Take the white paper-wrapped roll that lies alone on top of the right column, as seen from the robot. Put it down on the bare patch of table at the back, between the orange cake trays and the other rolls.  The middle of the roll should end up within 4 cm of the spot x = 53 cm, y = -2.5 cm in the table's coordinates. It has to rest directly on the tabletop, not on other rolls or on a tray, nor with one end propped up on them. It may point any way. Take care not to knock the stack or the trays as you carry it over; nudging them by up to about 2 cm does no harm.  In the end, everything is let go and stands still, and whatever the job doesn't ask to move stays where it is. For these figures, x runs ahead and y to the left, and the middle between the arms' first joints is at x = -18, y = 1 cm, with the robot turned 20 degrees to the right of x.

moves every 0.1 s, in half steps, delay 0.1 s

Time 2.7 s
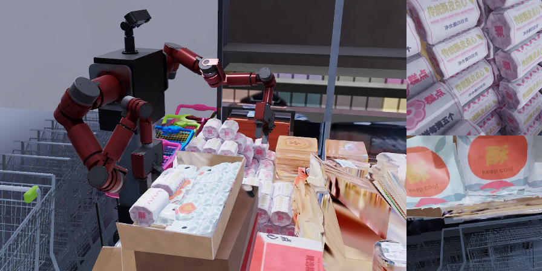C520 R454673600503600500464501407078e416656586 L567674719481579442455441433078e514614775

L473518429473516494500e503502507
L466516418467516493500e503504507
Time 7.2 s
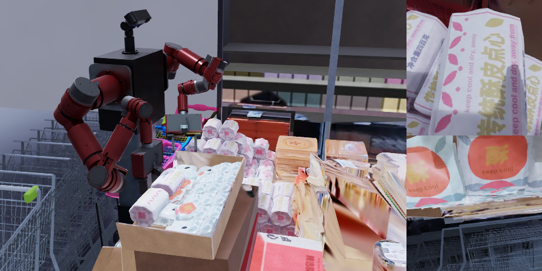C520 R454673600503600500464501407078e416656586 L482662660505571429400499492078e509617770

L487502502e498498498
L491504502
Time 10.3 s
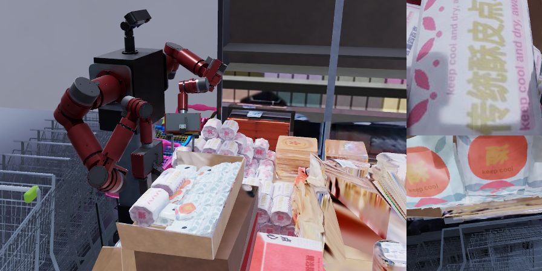C520 R454673600503600500464501407078e416656586 L481662661501575433400500498072e508618769

L500472498
L500470500e495506495
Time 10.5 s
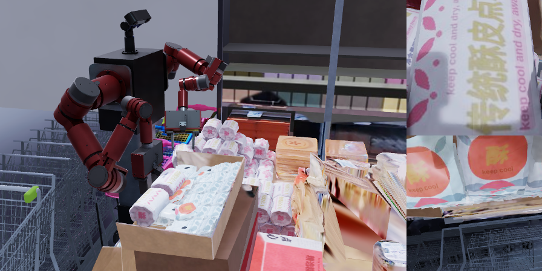C520 R454673600503600500464501407078e416656586 L481659661502575433400500498072e508617769

L500482500e493514496
L496496499
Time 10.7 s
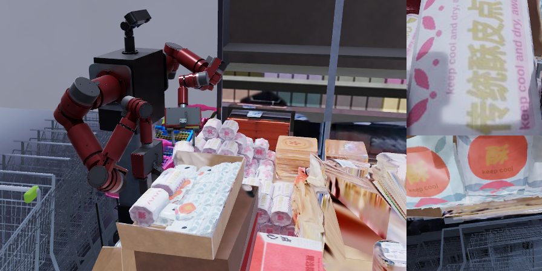C520 R454673600503600500464501407078e416656586 L481656661502575433400500498072e507617769

hold
hold
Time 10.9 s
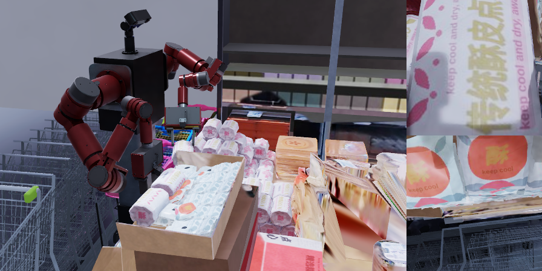C520 R454673600503600500464501407078e416656586 L481656661502575433400500498072e507618769

hold
L507498495500496500490e498500500
L531496490498488502490e498504500
L562496484496478501490e500508502
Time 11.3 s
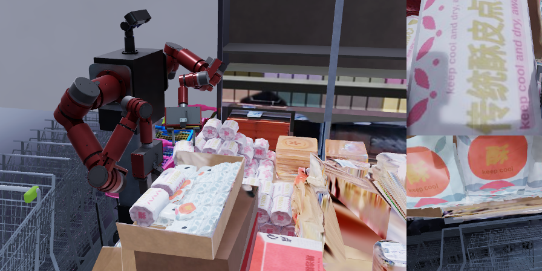C520 R454673600503600500464501407078e416656586 L483655661503574433400500495072e507618768

L595498482495468503490e500510502
L621500488493458505490e500514502
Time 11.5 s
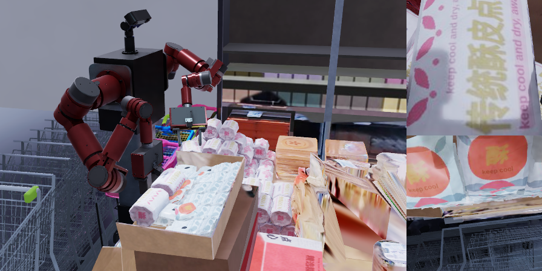C520 R454673600503600500464501407078e416656586 L491655659510573432401499485072e507619769

L641506498495450503490e499516504
L657516511497446504490e498518502
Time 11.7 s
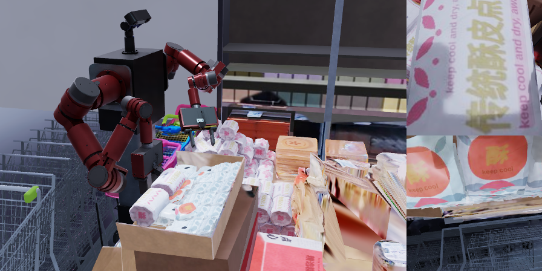C520 R454673600503600500464501407078e416656586 L506655658521571433405498468072e506621769

L666528529497444505490e497520504
L667544550499440506490e499520504
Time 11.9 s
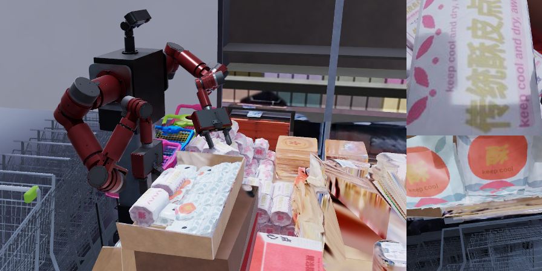C520 R454673600503600500464501407078e416656586 L524657659534571438414496449072e506622769

L661556571503440505490e497520504
L649566589507442504490e497520504
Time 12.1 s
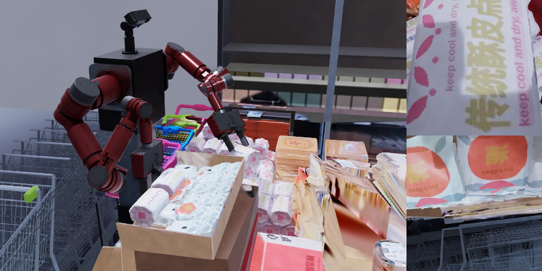C520 R454673600503600500464501407078e416656586 L542662666546571447429495430072e506625769

L631574602509444504490e497518504
L609578608509448504490e499518504
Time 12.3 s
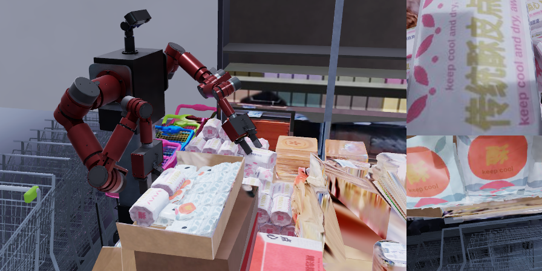C520 R454673600503600500464501407078e416656586 L558669676556573461446496416072e506627769

L589578608509454504490e499516504
L567574603511462504490e499514504
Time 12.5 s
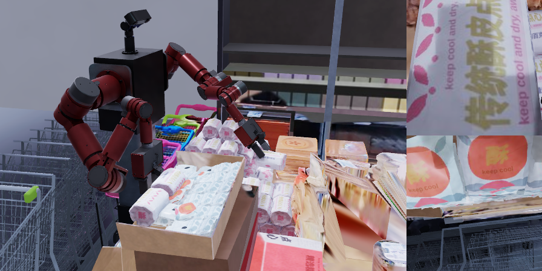C520 R454673600503600500464501407078e416656586 L570677688561575475463499407072e505628770

L551564594512468502490e498512502
L535552578510474502490e498510502
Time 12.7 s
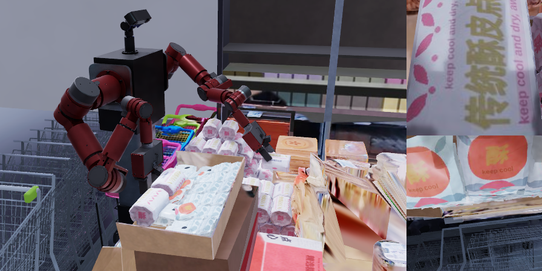C520 R454673600503600500464501407078e416656586 L577685699563576487477503403072e505630770

L519540557507482504490e498506500
L510522533504490501490e498502500
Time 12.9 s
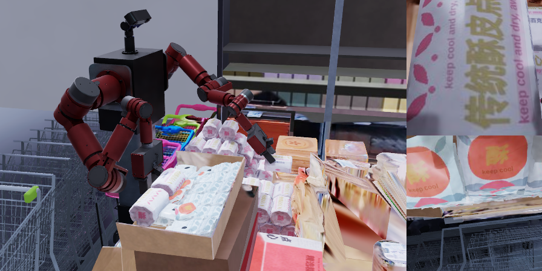C520 R454673600503600500464501407078e416656586 L580690707563577495485506401073e505631771

L504508511e500500500
hold
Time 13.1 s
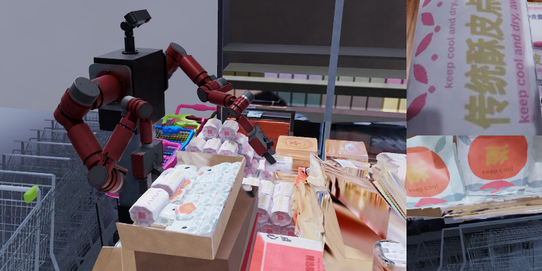C520 R454673600503600500464501407078e416656586 L581692709563578498488507401073e505632771

hold
hold
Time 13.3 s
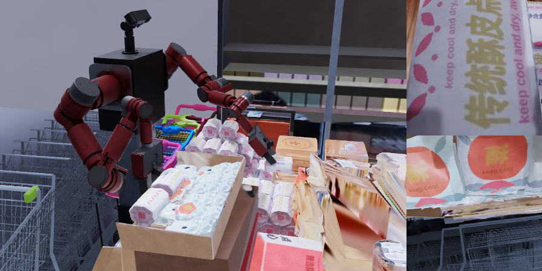C520 R454673600503600500464501407078e416656586 L581692710563577498488507401073e505632771

hold
L505502503e500496498
L523510509498498498490e500500498
L541522518497496493490e498504498
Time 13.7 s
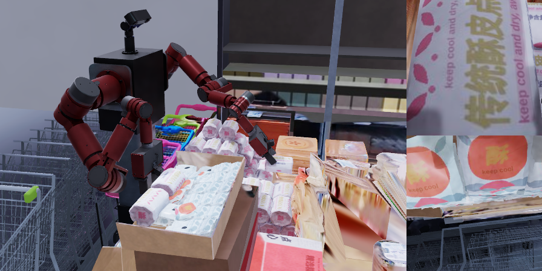C520 R454673600503600500464501407078e416656586 L582692710564577498488507401073e505631771

L545538527497498493490e500510502
L548550534499500494490e501514504
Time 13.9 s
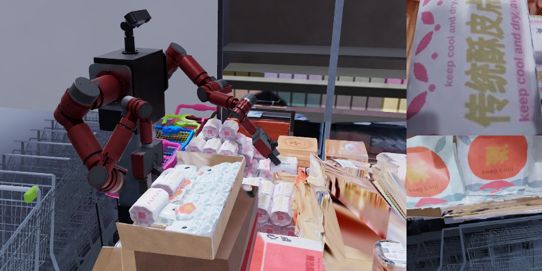C520 R454673600503600500464501407078e416656586 L588695712566575497489506401073e505632771

L545560540499502494490e500512502
L528570534498504498490e503516507
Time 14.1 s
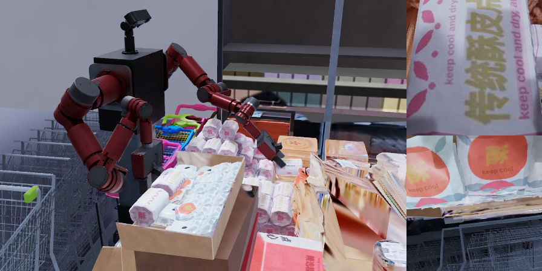C520 R454673600503600500464501407078e416656586 L593700716569572496489506401073e505633771

L522574533501508496490e500512502
L505574524500510500490e499514504
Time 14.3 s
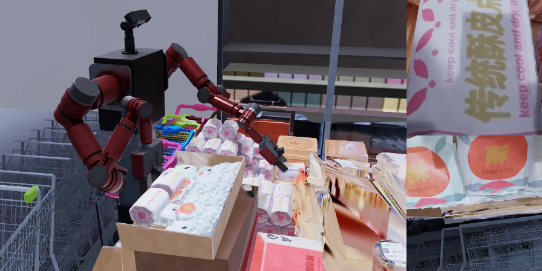C520 R454673600503600500464501407078e416656586 L597707719571571494486505401073e506635772

L498564518500510502490e498512500
L494550511500508502490e497508495
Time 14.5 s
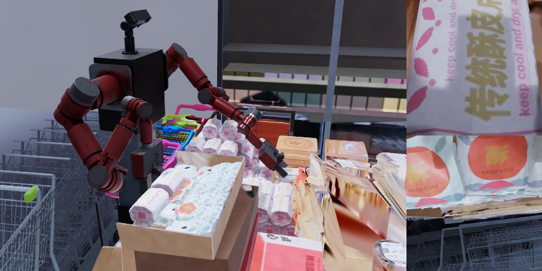C520 R454673600503600500464501407078e416656586 L597714721570570491482505402074e507636773

L495530507e493506493
L494514501e495502493
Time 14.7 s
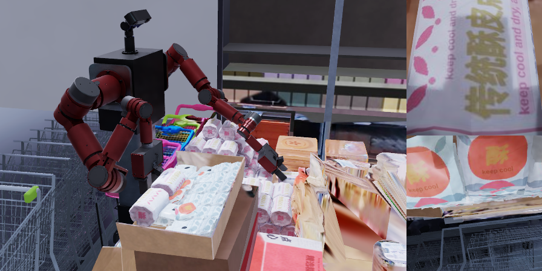C520 R454673600503600500464501407078e416656586 L597718722570570489479505402074e506637774

L495506497
L496502497
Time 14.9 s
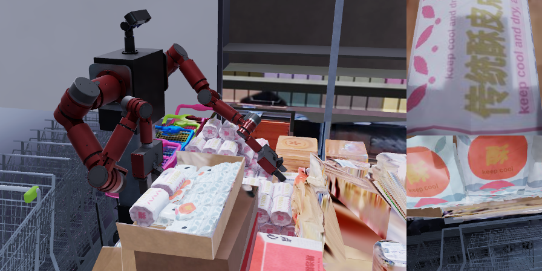C520 R454673600503600500464501407078e416656586 L597719722570570489479505402074e506638773

hold
Le507494504
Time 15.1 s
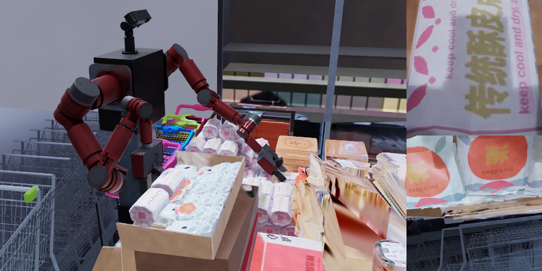C520 R454673600503600500464501407078e416656586 L597719722570571489479505402074e505638772

L500502500500500500514
L500500500500500500506
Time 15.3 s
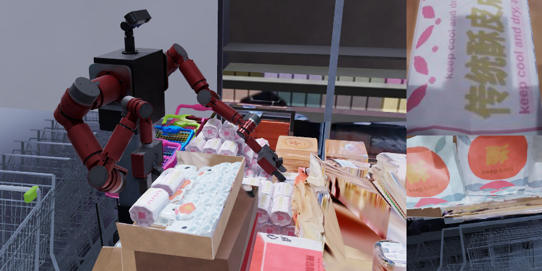C520 R454673600503600500464501407078e416656586 L597719722570571489479505402074e505638772

hold
Le507494504
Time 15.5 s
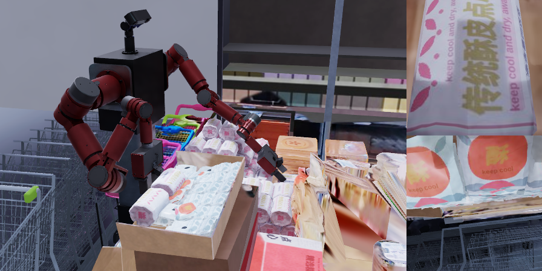C520 R454673600503600500464501407078e416656586 L597719722570571489479505402082e505638772

Le507494504
hold
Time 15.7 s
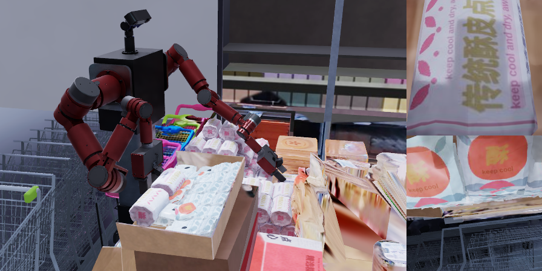C520 R454673600503600500464501407078e416656586 L597720722570571489479505402080e505638772

hold
hold
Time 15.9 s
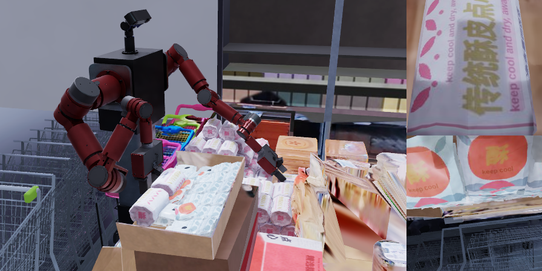C520 R454673600503600500464501407078e416656586 L597719722570571489479505402080e505637772

hold
hold
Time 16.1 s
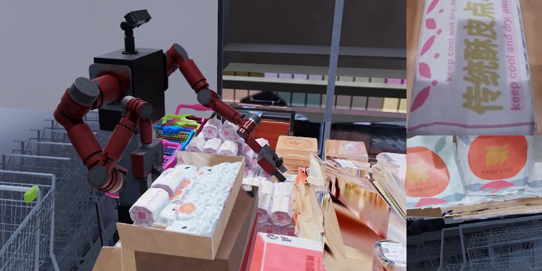C520 R454673600503600500464501407078e416656586 L597719722570571489479505402080e505637772

hold
hold
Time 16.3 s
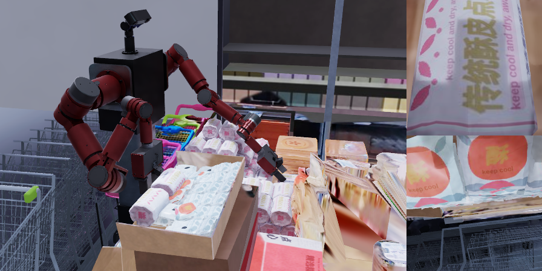C520 R454673600503600500464501407078e416656586 L597720722570571489479505402080e505637772

L502488500502498502500e509482498
L502454502506492509500e522446490
L495414503513488515500e530410482
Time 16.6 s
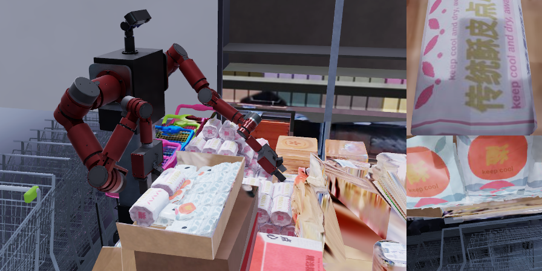C520 R454673600503600500464501407078e416656586 L596718723568573491481506402080e507634771

L485388503517488516500e525392478
L478388496513492515500e516398483
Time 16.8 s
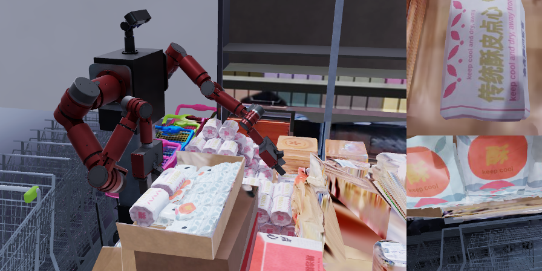C520 R454673600503600500464501407078e416656586 L595708724563577500486511402080e510624770

L483420495508496510500e506432489
L493464495e501474496
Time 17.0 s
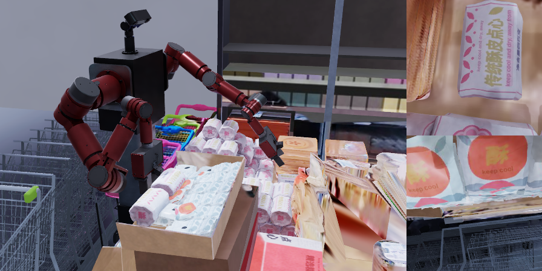C520 R454673600503600500464501407078e416656586 L592698724559581505488515402080e511614768

L498492498
hold
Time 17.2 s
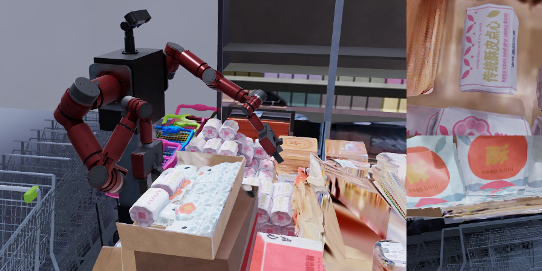C520 R454673600503600500464501407078e416656586 L591695723558581506488516402080e511612768

hold
hold
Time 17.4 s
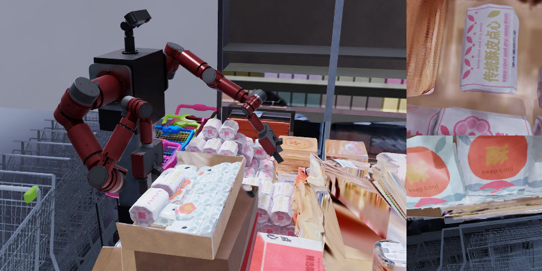C520 R454673600503600500464501407078e416656586 L591695723558581506488516402080e512611768

hold
hold
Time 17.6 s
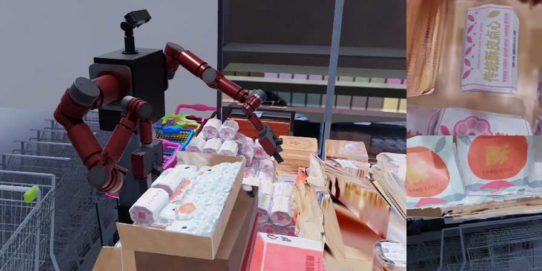C520 R454673600503600500464501407078e416656586 L591695723558581506488516402080e512611768

hold
hold
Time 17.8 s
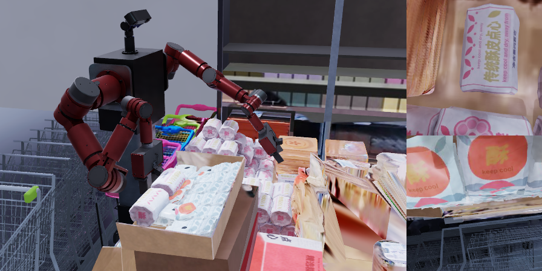C520 R454673600503600500464501407078e416656586 L591695723558581506488516402080e512611768

hold
hold
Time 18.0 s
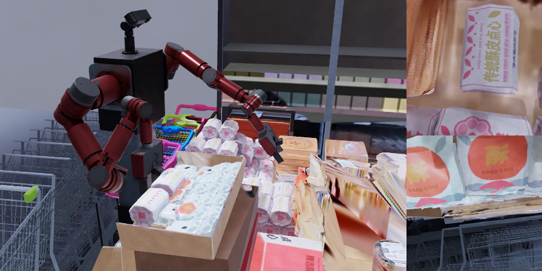C520 R454673600503600500464501407078e416656586 L591695723558581506488516402080e512611768

hold
hold
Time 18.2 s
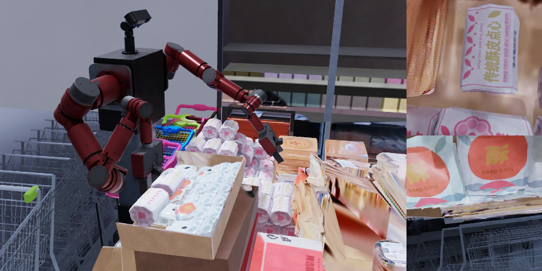C520 R454673600503600500464501407078e416656586 L591695723558581506488516402080e512611768

hold
hold
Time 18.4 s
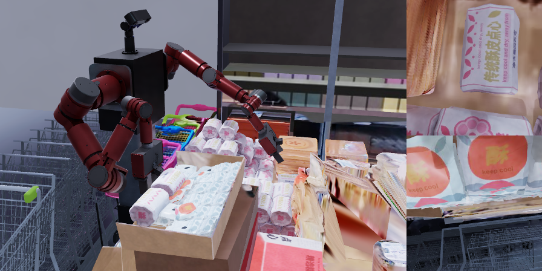C520 R454673600503600500464501407078e416656586 L591695723558581506488516402080e512611768

done
